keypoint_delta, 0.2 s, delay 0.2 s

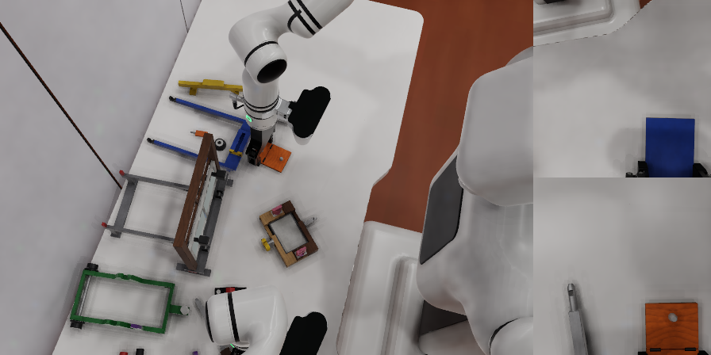R -10 935 434, 0 100 1, -44 0 -90, 47. L -30 936 73, 0 100 0, -44 0 -90, 47. Camera 949, 0 93 37, 100 0 0

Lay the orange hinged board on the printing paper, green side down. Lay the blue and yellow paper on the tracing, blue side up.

R500500500481500460519500539 L501490502520499539481499460
